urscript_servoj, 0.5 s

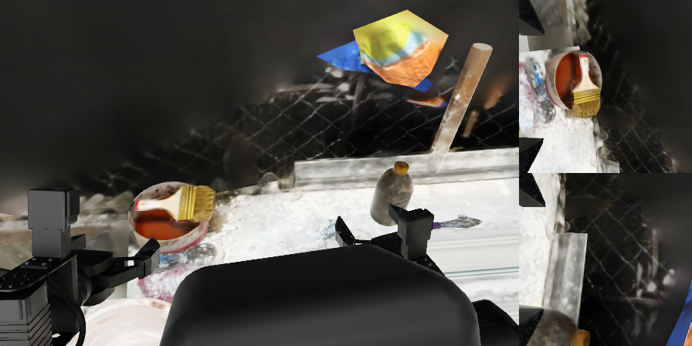R joints 22 -9 -3 -139 -10 36 4, 482 -216 151, 96 16 -24, 16 -99 0, 108. L joints -1 48 20 -153 131 64 82, 373 226 269, 81 -12 -58, -16 -99 -2, 108. Camera 6 19 771, 70 -3 -71, -8 -100 -4
servoj([0.3759, -0.1545, -0.0507, -2.4278, -0.1733, 0.6335, 0.0617]) # right
rq_move(0) # right
servoj([-0.0091, 0.8362, 0.3535, -2.6620, 2.2843, 1.1125, 1.4389]) # left
rq_move(0) # left

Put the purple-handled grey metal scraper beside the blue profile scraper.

servoj([0.3344, -0.4301, -0.2136, -2.4831, -0.2866, 0.8474, 0.2307]) # right
